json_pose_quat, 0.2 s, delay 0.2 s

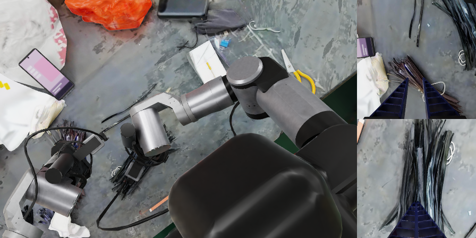R 275 43 19, -10 22 -97, 90 44 0, 1. L 387 187 108, 31 -26 -91, -95 -6 -30, 29. Camera 145 20 1173, 14 -10 -99, -60 -80 0
{"right": {"position": [0.275, 0.043, 0.019], "rotation": [0.105, -0.525, -0.842, -0.068], "gripper": 0.001}, "left": {"position": [0.387, 0.187, 0.108], "rotation": [0.014, -0.698, 0.685, -0.207], "gripper": 0.029}}

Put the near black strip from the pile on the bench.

{"right": {"position": [0.275, 0.042, 0.032], "rotation": [0.104, -0.526, -0.841, -0.069], "gripper": 0.000}, "left": {"position": [0.369, 0.218, 0.124], "rotation": [0.020, -0.721, 0.662, -0.205], "gripper": 0.030}}
